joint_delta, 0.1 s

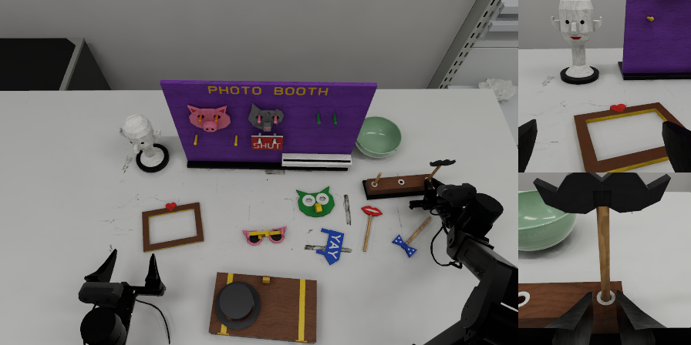R joints -26 106 51 28 -31 -14, 461 -447 45, 93 8 -36, 8 -100 -2, 17. L joints -1 1 0 -3 1 0, 241 299 99, 99 -4 -11, -4 -100 2, 88. Camera 5 0 908, 49 1 -87, 1 -100 -1

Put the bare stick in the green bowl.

R499498502511492499501
